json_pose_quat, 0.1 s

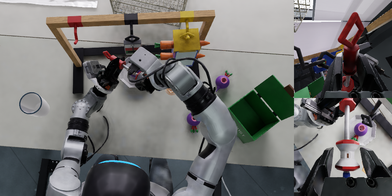R 329 -7 172, 17 47 -86, 83 -54 -13, 44. L 382 67 170, 63 -48 61, -43 44 79, 18. Camera 86 -43 927, 24 2 -97, 10 -100 0
{"right": {"position": [0.329, -0.007, 0.172], "rotation": [0.175, -0.855, -0.448, -0.192], "gripper": 0.044}, "left": {"position": [0.382, 0.067, 0.170], "rotation": [0.820, 0.388, 0.215, 0.363], "gripper": 0.018}}

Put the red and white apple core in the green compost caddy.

{"right": {"rotation": [0.177, -0.855, -0.448, -0.191], "gripper": 0.000}, "left": {"rotation": [0.820, 0.387, 0.214, 0.362], "gripper": 0.001}}
